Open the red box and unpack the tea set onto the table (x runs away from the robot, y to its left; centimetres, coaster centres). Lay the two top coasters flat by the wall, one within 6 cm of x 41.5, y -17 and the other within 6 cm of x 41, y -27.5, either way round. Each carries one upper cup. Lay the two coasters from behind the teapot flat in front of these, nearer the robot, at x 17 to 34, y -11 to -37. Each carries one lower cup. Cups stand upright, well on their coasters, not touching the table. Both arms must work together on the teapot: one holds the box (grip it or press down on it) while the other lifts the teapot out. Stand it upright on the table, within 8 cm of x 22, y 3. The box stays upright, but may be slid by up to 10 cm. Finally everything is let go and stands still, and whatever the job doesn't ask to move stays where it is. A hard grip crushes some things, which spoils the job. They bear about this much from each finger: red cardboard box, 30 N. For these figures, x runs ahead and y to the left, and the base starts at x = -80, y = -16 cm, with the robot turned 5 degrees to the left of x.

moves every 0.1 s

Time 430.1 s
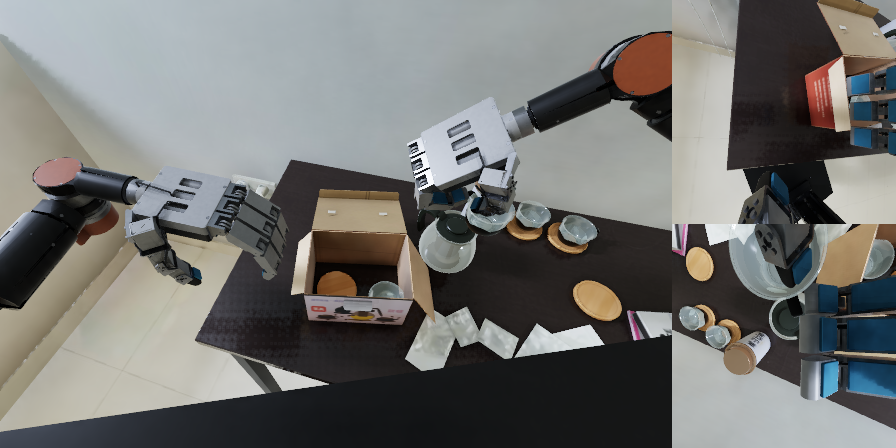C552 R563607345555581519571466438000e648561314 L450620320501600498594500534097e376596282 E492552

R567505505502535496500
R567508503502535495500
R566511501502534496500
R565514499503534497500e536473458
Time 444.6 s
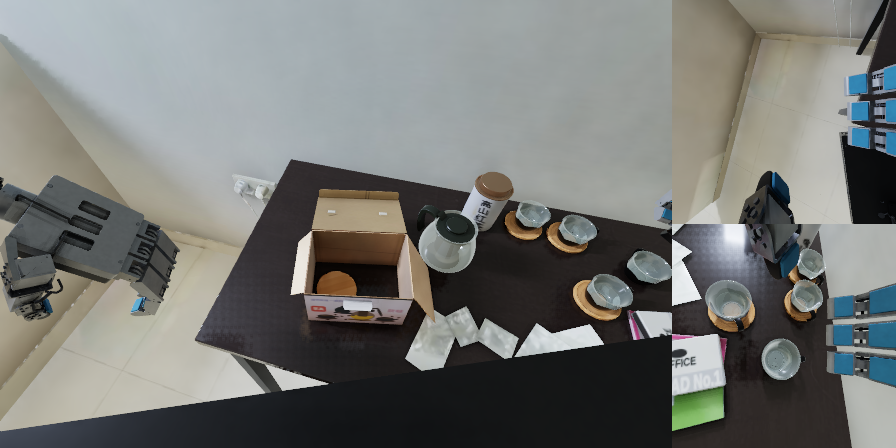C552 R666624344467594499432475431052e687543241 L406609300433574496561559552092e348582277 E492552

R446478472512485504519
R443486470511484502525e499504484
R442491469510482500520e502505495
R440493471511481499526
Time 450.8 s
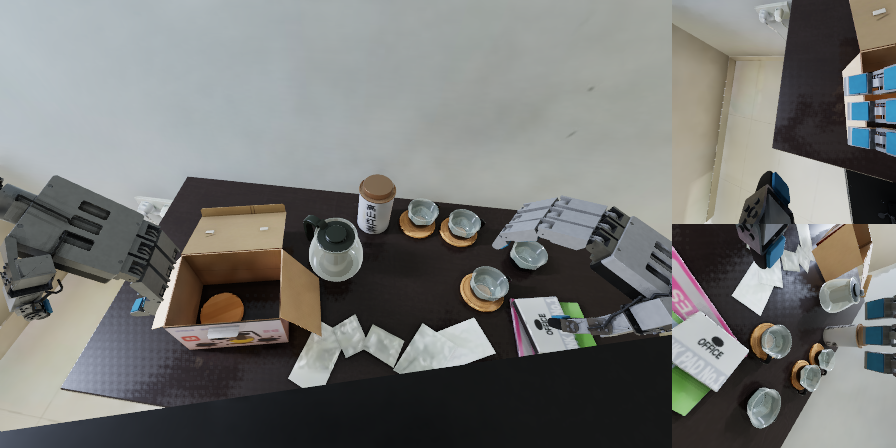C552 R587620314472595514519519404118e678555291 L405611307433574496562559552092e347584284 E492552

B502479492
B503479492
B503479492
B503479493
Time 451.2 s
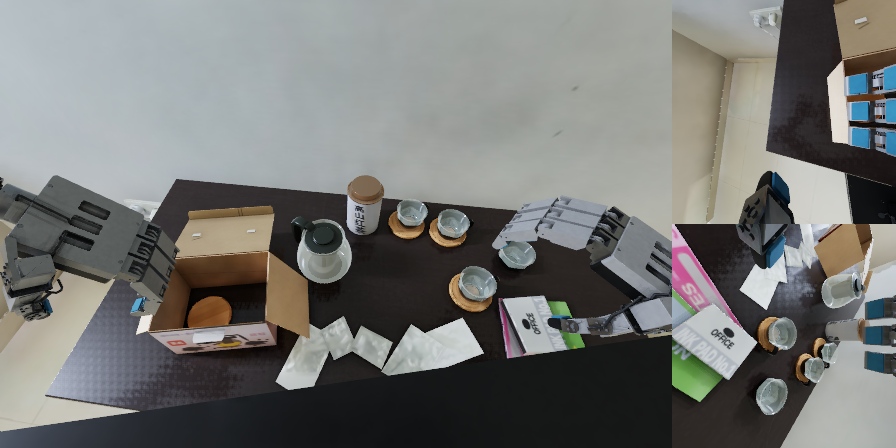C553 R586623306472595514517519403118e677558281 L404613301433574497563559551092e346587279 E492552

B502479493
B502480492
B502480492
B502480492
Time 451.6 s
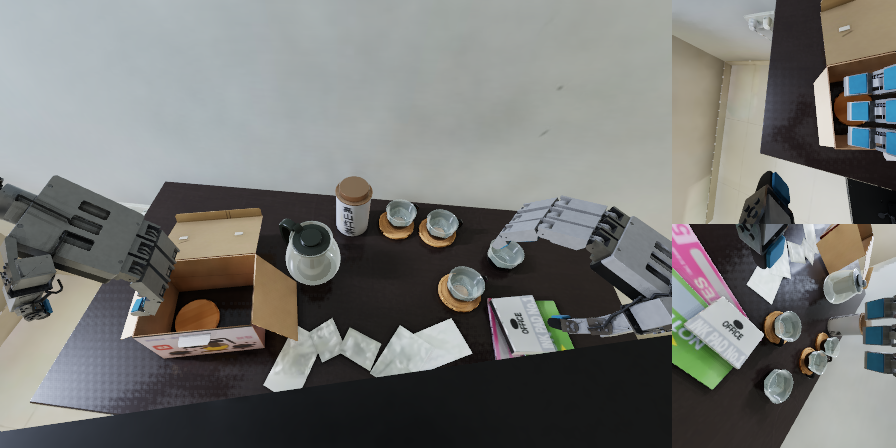C552 R586621310472595514519519404118e677556287 L404611303433574496562559552092e346584280 E492552

B502480492
B502479493
B502479493
B502479492
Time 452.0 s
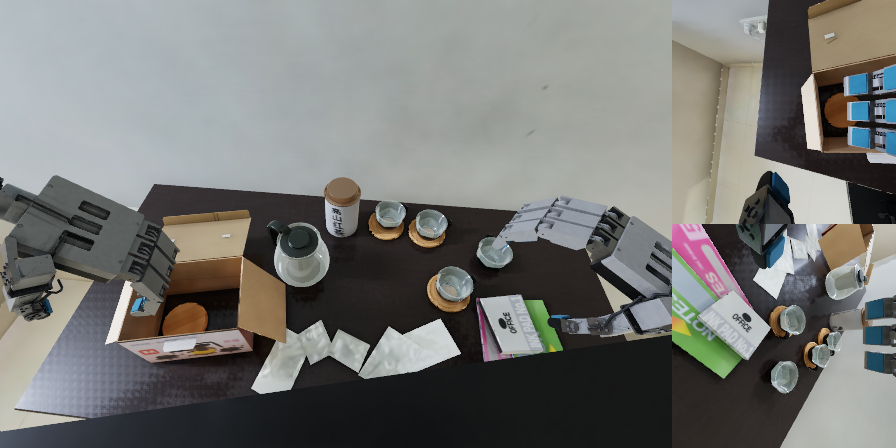C552 R584621312472595513520519404118e675556289 L402611303433574496561559552092e345584280 E492552

B503479492
B503479492
B503479492
B502479492
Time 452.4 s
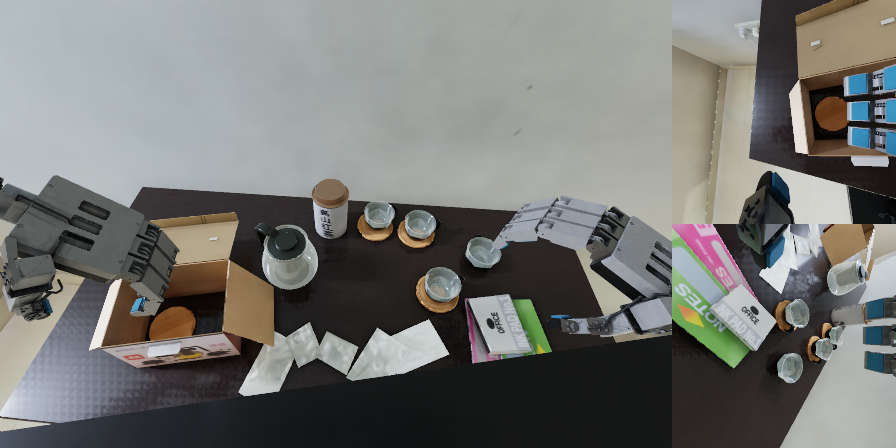C552 R582619309472595513519519404118e673554287 L400609301433574496561559552092e343583278 E492552

B502479492
B502480493
B502480492
B502480493
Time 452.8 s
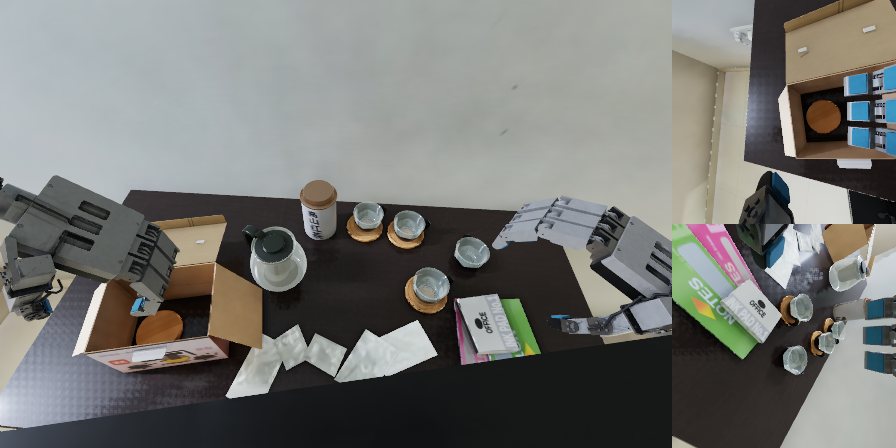C553 R586623309472595514518519404118e677558285 L403613302433574497562559552092e346586279 E492552

B502479492
B502484494
B502489496
B502494497
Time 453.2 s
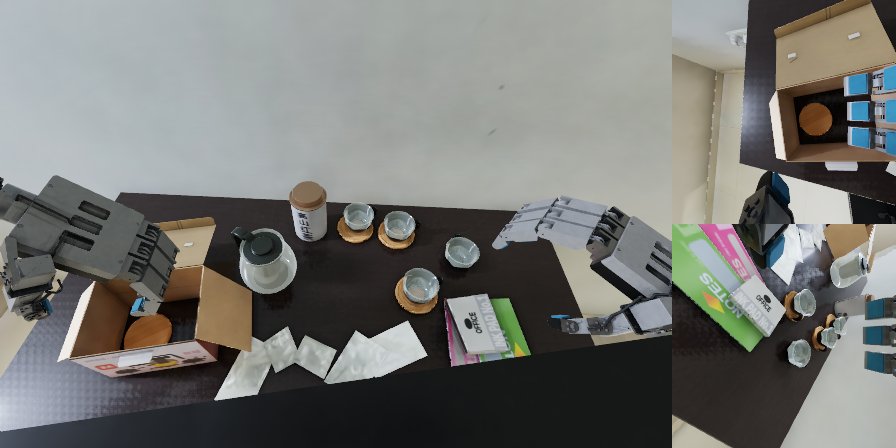C552 R584622311472595513519519404118e675557288 L402612303433574496562559552092e344585280 E492552

hold
hold
hold
hold
E660500
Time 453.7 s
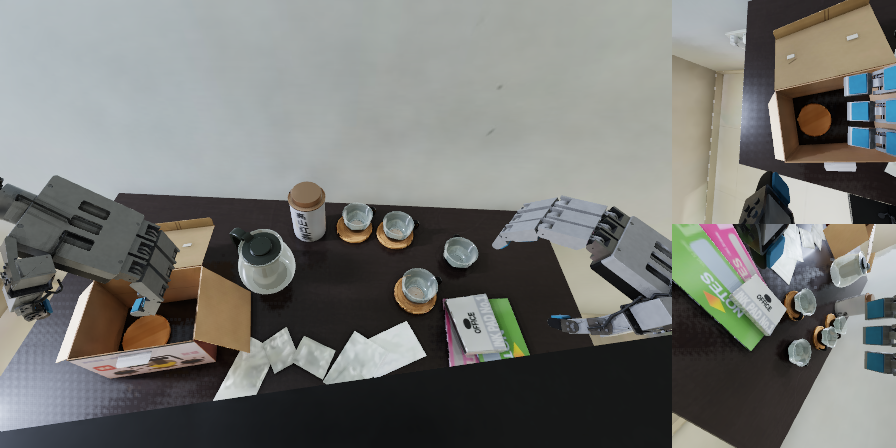C552 R584622311472595513519519404118e675557288 L402612303433574496561559552092e344585280 E496552

E660500
E614500
E543500
E507500
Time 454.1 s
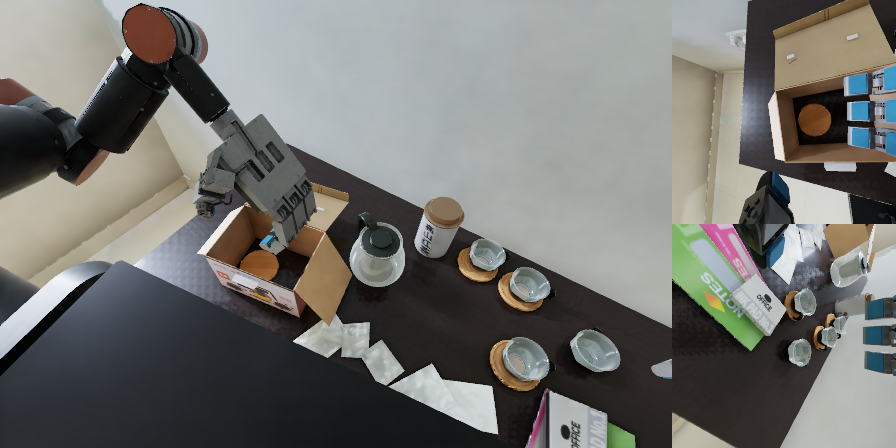C552 R613623254483595526465519408118e679558186 L454613343441574532580559512092e393587354 E524552

hold
hold
R480500502501488503500
R460501504502476506500
R448505503504468506500
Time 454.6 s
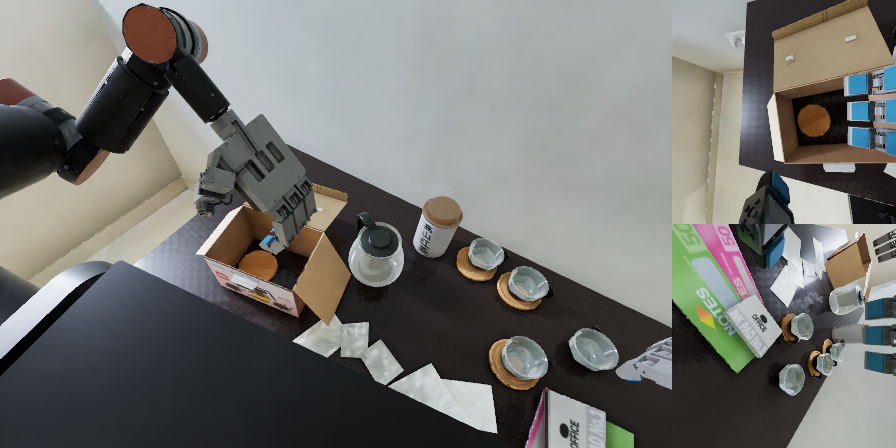C552 R601624255471593522488519403118e677559197 L454613343441574532580559512092e393587354 E524552

R439508501504462507500
R436511499504462505506
R436514496506463503506
R436515495506466502507
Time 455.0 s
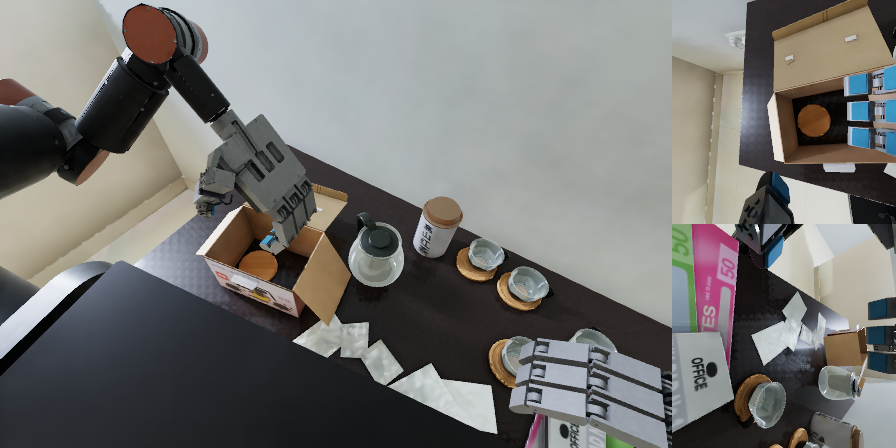C552 R574629254456589506542527413123e667567227 L454613343441574532580559512092e394587354 E524552

R436516496506469501506
R436517499506474501507 Le504505499
R435517503507479500505 Le504505499
R435514508506486498507 L500514503499496503500
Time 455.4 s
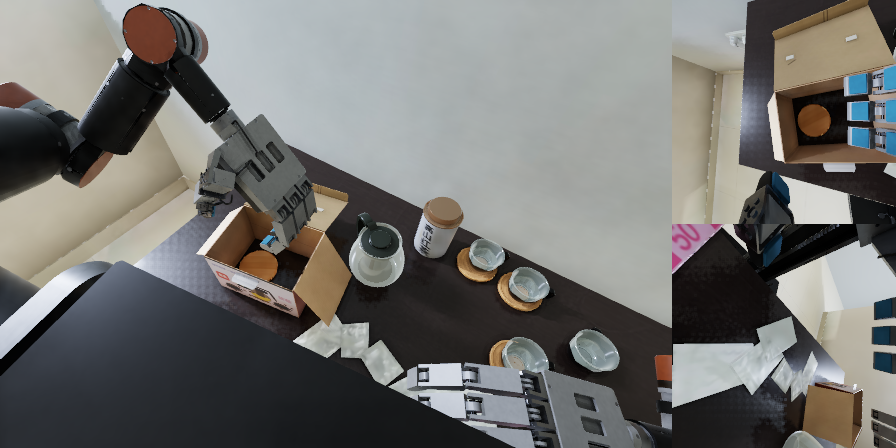C552 R545637255456590498570533436130e646577249 L454615344440573531579560513092e394588354 E524552

R436512513505491497506 L498528506499492506500
R438507518502497498507 L498529503500494505500
R438503523501502497505 L498527500500498502500
R440497526499507497505 L499526499
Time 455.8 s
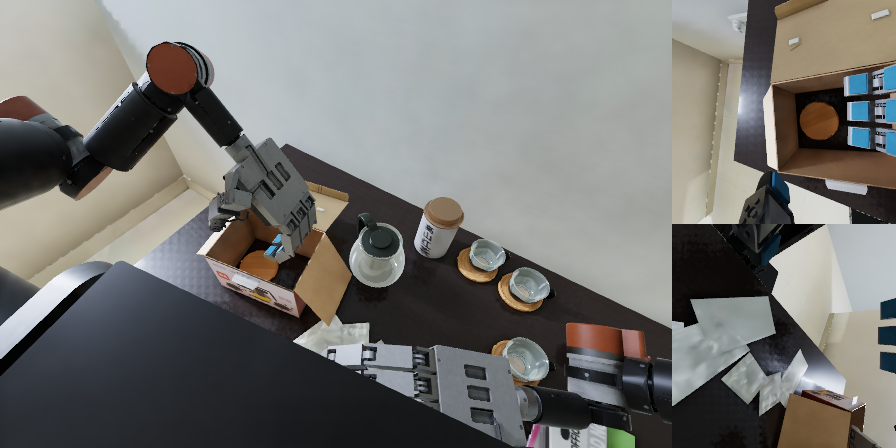C552 R518640265461592500572531438137e627582258 L454627345434570527575564518092e392594351 E524552

R442493529497512497500e477515502 L499526499
R445488532494516497500e483521497 L499526499
R447483536493520498500 L499526499
R456484530492520499500 L499526499
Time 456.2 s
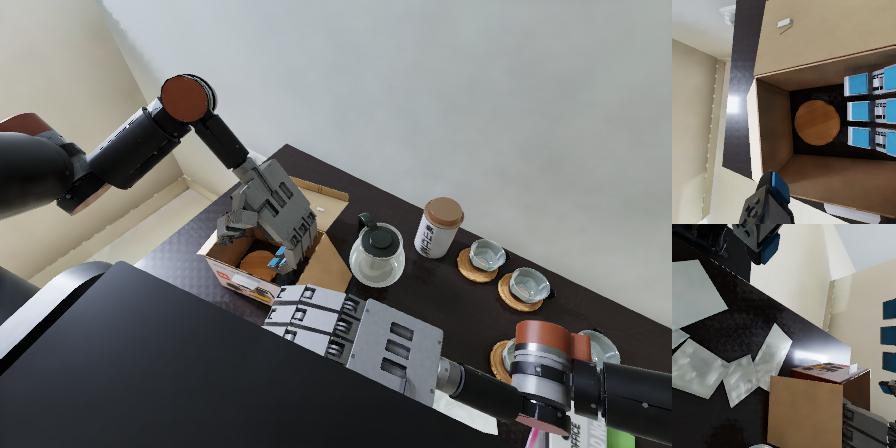C552 R495635280466594503554522418140e618590257 L454638345434570527575564518093e389599348 E524552

R464486524491518500500 L500525499
R476500520494510501500 L500519499
R485513516498502501500e480509498 L499515499
R490517514 L500514499
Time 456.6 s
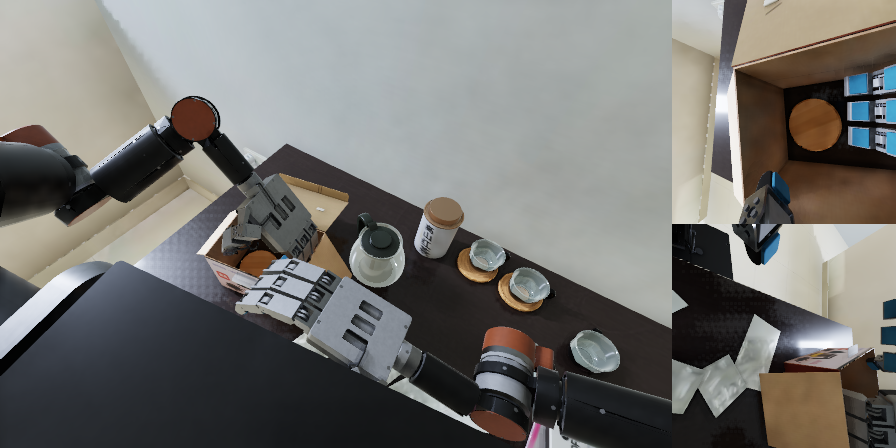C552 R486637289467594501543516411140e609599254 L454647345434570527575564518093e388603345 E524552

R491516512 L500513499
R493515508 L500507499
R496514505
R498508503e497507495
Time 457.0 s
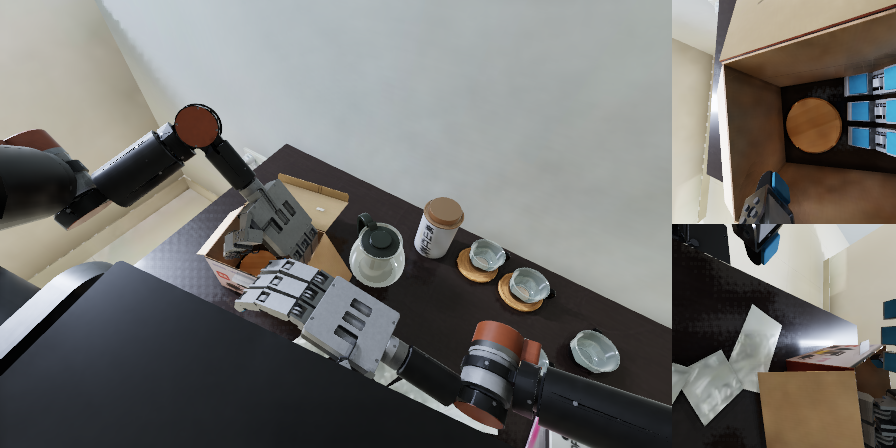C552 R483643292467594501543516411140e604600254 L454649345434570527575564518093e388605344 E524552

hold
hold
hold
hold
R500502498 L499502501
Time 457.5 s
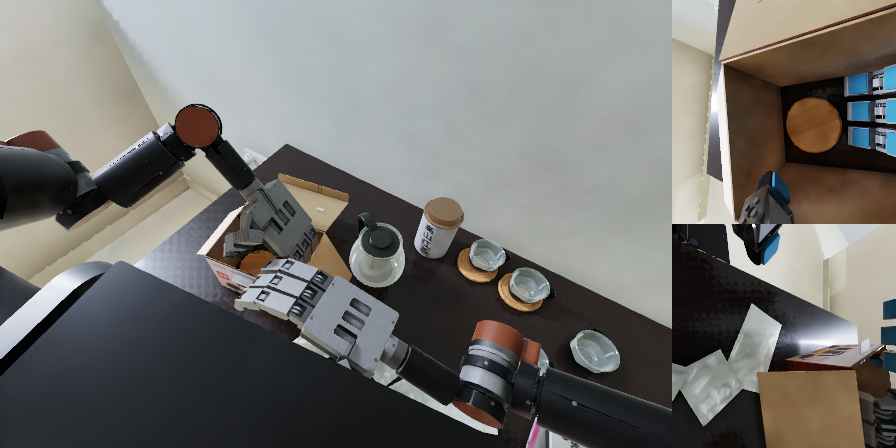C552 R483643293467594501543516411140e604601253 L454649345434570527575564518093e388605344 E524552

R499505496 L498504501
R498506495 L498505501499499499500
R498506495 L498506501
R499505498 L498506501500500499500
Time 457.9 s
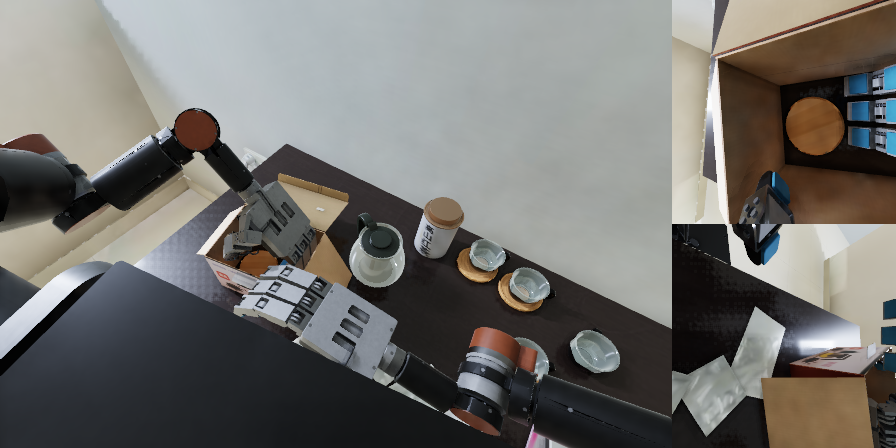C552 R482646291467594501543516411140e603603252 L453652345435571526576563518093e386606343 E524552

R499504500e501509494 L498505501
R500503500e502510493 L497503501
R501503501 L497502501499500499500
R500503500 L497501502
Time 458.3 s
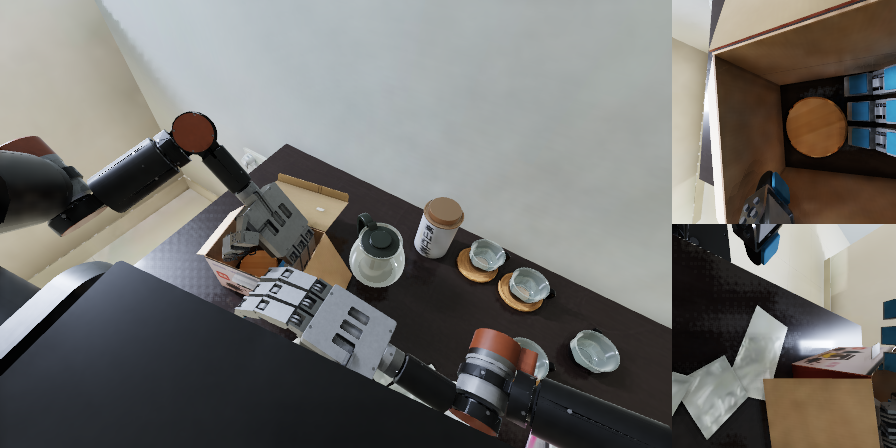C552 R482647291467594501543516411140e603606250 L452653346436572526576562517093e384606343 E524552

R500503500 L496500502
R500502500 L496500501
L496500501
Re502506495 L498500501
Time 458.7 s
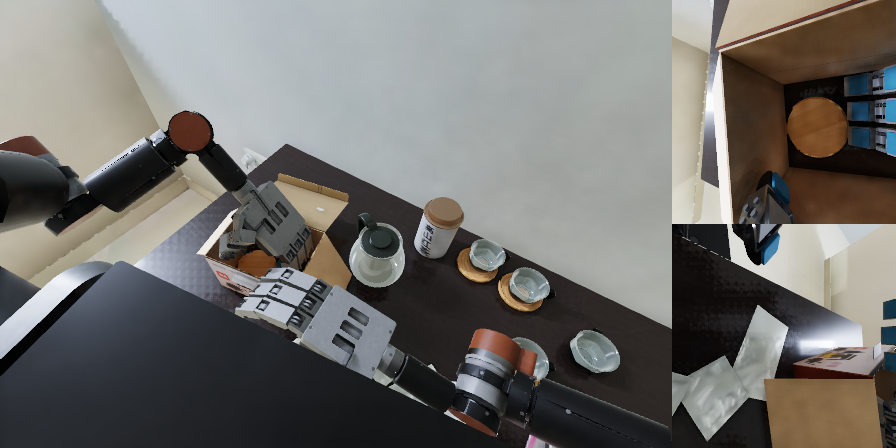C552 R482648291467594501543516411140e603606250 L450653347436572525576562517093e383606343 E524552

Re502506495
hold
hold
hold
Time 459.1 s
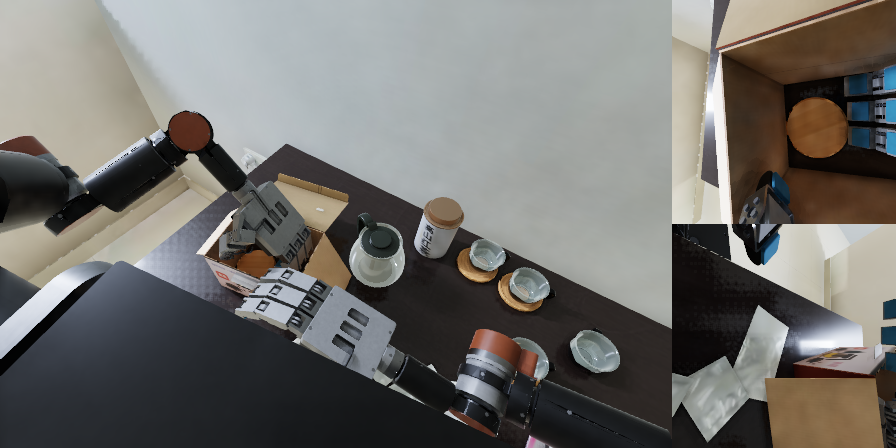C552 R482648291467594501543516411141e603607249 L450653347436572525576562517093e383606343 E524552

hold
hold
hold
hold
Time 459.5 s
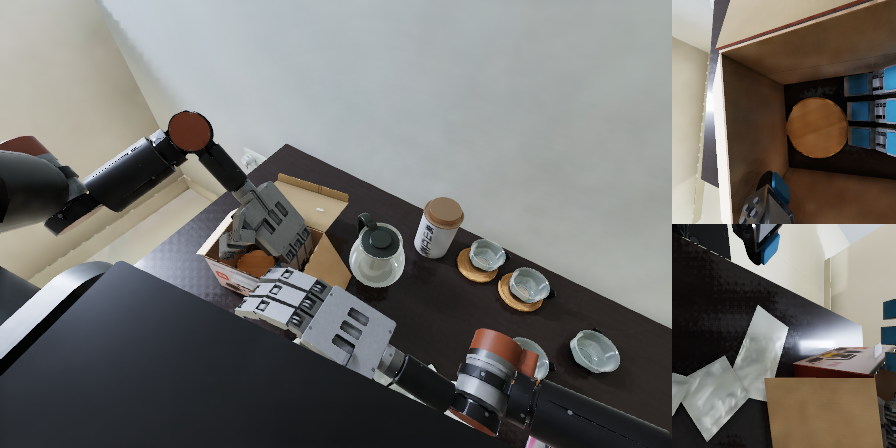C552 R482648291467594501543516411141e603607249 L450653347436572525576562517093e383606343 E524552

hold
R500501500 L499501500
R500502500 L499502500
hold
